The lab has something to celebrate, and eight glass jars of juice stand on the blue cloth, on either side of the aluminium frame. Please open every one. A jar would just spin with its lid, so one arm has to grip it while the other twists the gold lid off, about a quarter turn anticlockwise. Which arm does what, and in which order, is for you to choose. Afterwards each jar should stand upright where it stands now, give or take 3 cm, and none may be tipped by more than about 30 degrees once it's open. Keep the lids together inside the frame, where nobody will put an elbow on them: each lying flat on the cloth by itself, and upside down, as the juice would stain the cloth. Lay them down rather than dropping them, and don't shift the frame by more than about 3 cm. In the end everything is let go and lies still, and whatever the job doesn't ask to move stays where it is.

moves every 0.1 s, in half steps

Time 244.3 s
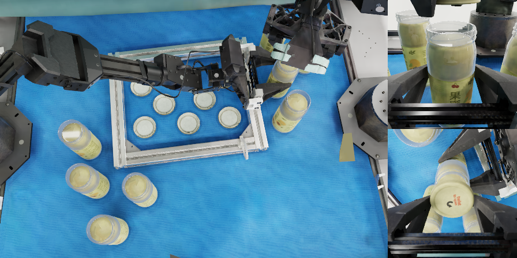C572 R548657345499600499406500534054 L548675345600499509509499400054

hold
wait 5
R490494495501498506490 L500500500500500500514
R483490491503496510490 L500502500500500500509
R471484484502494518490 L500500498500500500507
R460484477504492524490
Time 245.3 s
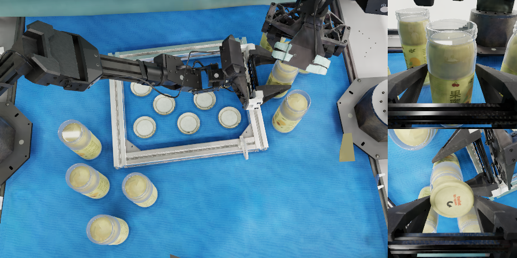C572 R546656345494600500406495533054 L548675345600500510510499400062

R452484472506490529490 L490490501500498496500
R447486467505490531490 L480484500498496496500
R445492461505490533490 L466478495500496496500
R443496459503490534490 L454470496501496494500
R441498457503490536490 L441472491502496494500
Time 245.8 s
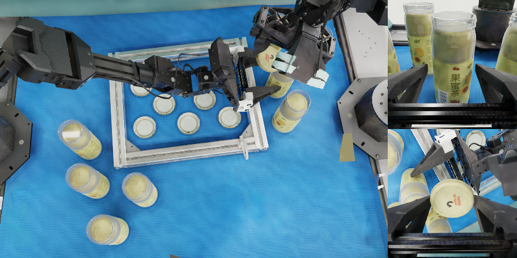C572 R533651339469595504408469526054 L542677345599501512512497401062

R441498457503490536490 L429478490502494496500
R443498457503490534490 L423476486502496498500
R449502460503492532490 L424472476502500502500
R461504467502494526490 L436476479
R463502467502494524490 L436474475501504506500
